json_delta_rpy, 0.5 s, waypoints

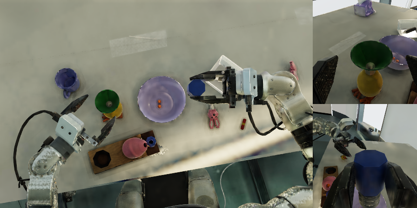R 291 -88 243, 15 99 -4, 98 -15 16, 33. L 300 127 146, 67 -70 -25, -73 -69 -2, 80. Camera 146 16 822, 21 -3 -98, -16 -99 0

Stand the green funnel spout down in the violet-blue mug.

{"right": {"position": {"x": -0.3, "y": 0.2, "z": -0.3}, "grip": 0.00}, "left": {"position": {"x": 22.6, "y": -24.8, "z": -14.3}, "rotation": {"roll": 0.3, "pitch": 0.5, "yaw": 0.0}, "grip": 0.99}}
